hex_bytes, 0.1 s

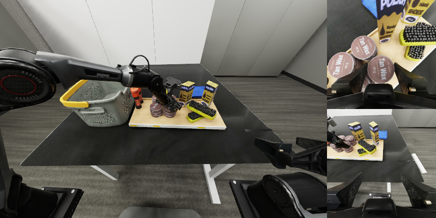R 308 237 124, -1 63 78, 100 -1 2, 106. L 36 342 389, 35 85 38, 73 0 -68, 72. Camera 439, -1 68 73, 100 1 0

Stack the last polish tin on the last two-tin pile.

80080080080080080001B7EE8018158017ED7FEB54
